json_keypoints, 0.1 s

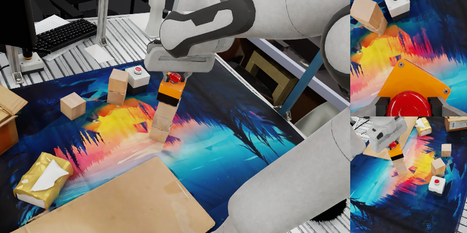R 450 -64 255, 0 0 -100, -32 -95 0, 39. Camera -73 446 789, 50 -54 -68, -55 -80 23
{"arm": {"points": [450.4, -64.3, 375.1, 459.3, -36.3, 255.1, 440.4, -92.6, 255.2]}}

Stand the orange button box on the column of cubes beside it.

{"arm": {"points": [447.6, -64.3, 374.2, 456.1, -40.0, 254.1, 439.1, -88.9, 254.2]}}
